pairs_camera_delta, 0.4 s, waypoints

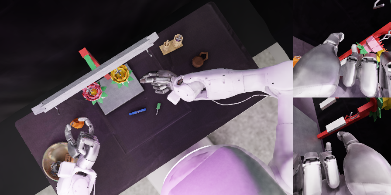R -18 -72 908, -98 20 -2, 7 23 -97, 28, tips -51 -75 196, -48 -113 196, -27 -77 97, -7 -80 91, 11 -88 81. L -259 93 747, -49 -86 -14, 87 -50 5, 34, tips -50 74 194, -49 116 194, -27 77 97, -6 80 92, 12 87 83. Camera 1045, 0 -8 -100

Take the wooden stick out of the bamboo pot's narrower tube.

R: position x=-7 y=-11 z=-8 rotation rx=+18.5 ry=+0.4 rz=-12.1 grip=-1 middle middle_x=+0 middle_y=+0 middle_z=+0 | L: grip=+2 thumb thumb_x=+0 thumb_y=+0 thumb_z=+0 ring ring_x=+0 ring_y=+0 ring_z=+0
